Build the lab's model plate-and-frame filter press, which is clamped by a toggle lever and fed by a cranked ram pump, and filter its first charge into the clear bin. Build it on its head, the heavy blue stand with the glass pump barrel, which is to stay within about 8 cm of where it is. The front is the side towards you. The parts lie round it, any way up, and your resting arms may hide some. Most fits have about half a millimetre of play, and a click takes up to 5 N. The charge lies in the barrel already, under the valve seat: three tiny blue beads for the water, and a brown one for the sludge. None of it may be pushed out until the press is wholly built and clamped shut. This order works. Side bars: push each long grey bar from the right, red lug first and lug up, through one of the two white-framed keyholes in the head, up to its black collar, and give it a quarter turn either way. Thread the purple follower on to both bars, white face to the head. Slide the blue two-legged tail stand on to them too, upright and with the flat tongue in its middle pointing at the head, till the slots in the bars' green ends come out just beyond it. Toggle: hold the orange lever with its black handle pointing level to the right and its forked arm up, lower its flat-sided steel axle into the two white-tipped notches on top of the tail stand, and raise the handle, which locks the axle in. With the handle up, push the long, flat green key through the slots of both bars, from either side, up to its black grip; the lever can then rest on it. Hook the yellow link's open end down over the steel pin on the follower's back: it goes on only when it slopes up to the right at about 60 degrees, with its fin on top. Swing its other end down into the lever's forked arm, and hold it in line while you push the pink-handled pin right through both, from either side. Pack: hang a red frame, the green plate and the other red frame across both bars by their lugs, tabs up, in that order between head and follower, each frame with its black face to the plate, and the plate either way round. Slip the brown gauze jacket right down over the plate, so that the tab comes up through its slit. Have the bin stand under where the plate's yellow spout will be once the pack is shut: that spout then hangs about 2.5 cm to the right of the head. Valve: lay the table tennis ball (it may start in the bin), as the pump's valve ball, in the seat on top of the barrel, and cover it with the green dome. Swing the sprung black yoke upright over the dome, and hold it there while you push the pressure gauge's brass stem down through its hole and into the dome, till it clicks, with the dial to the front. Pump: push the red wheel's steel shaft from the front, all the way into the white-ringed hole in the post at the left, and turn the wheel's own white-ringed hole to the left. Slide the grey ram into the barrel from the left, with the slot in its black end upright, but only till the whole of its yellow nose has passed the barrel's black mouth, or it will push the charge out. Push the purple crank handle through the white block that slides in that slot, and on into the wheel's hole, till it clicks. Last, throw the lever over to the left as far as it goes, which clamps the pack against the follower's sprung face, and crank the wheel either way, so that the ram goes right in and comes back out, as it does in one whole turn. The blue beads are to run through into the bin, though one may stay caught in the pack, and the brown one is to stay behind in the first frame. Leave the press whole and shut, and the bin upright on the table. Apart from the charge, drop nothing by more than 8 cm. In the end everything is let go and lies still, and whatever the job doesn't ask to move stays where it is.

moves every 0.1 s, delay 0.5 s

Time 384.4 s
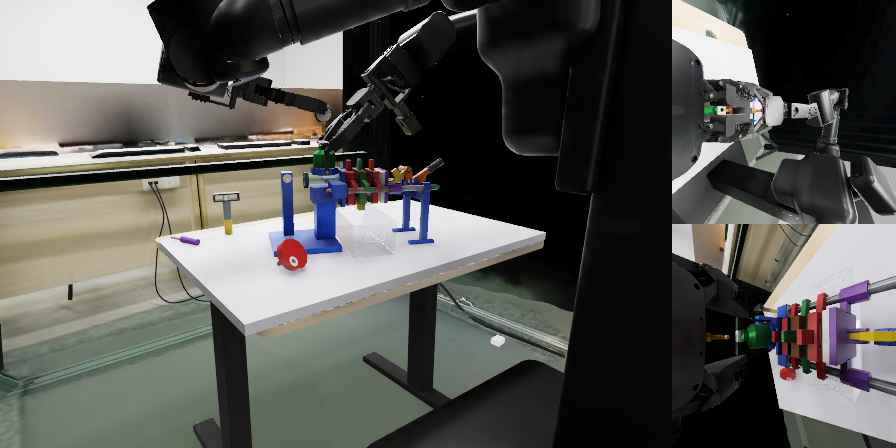C516 R488528493431570483524500403068e602451537 L491505494594526523524501403012e463482400

hold
hold
hold
hold
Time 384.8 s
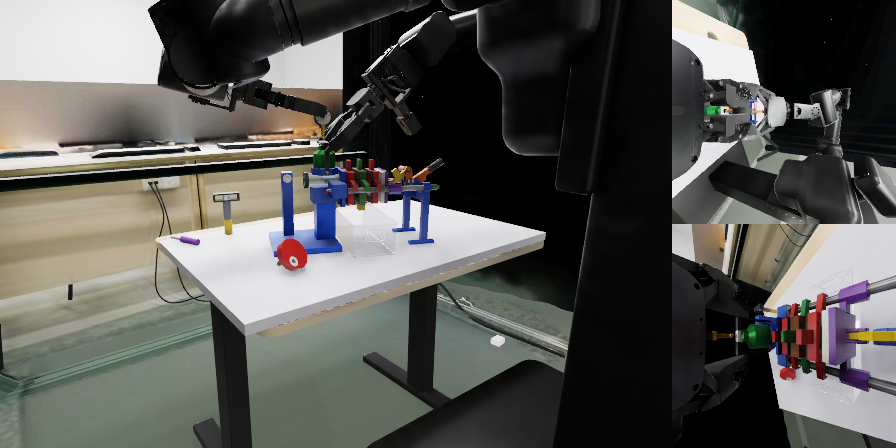C516 R488528493431570483524500403068e602451537 L490507494593526524524502403012e463482400

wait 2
L501503499500501501490
L501504499
R501500500 L501505500
L500506500
L500507499
L500507500
L500505500
Le498496499
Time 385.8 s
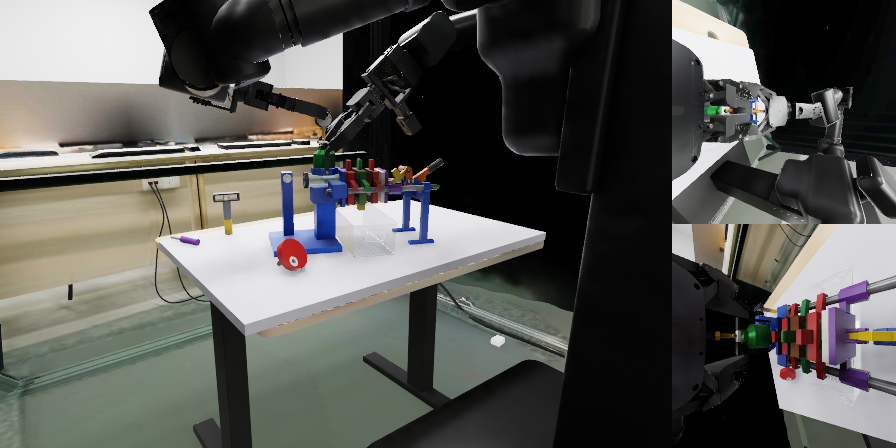C516 R488528493431570483524500403068e602451537 L491508494593527523524502403012e464483400

hold
hold
hold
hold
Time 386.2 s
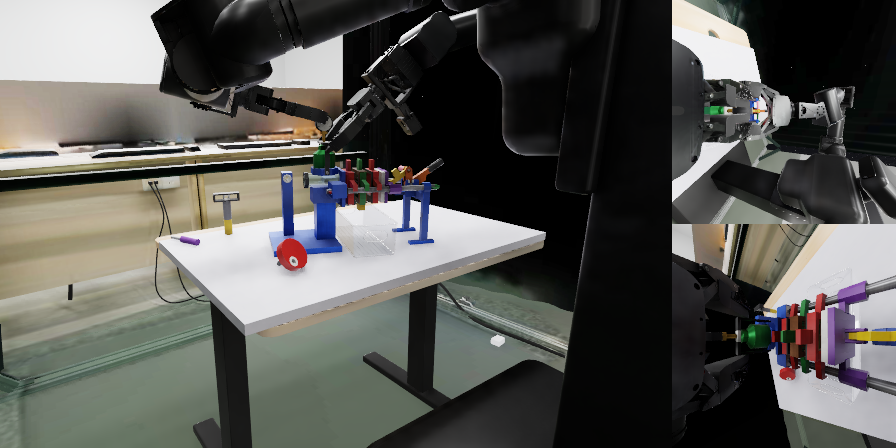C516 R488528493431570483524500403068e602451537 L491510494594527523523502403012e464484401

L499503500
L499506501499499500490
L500505501
L500506500
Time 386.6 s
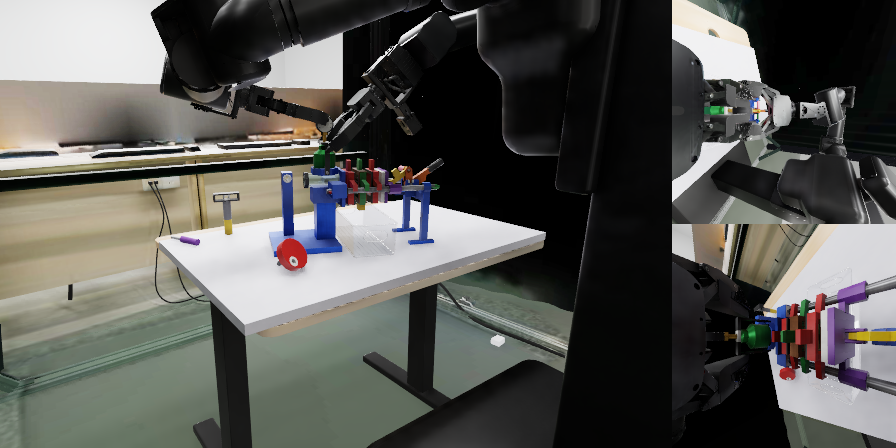C516 R488528493431570483524500403068e602451537 L491511494594527522523502403012e464483401

L500506500
L500506500
L500507499
L500508499
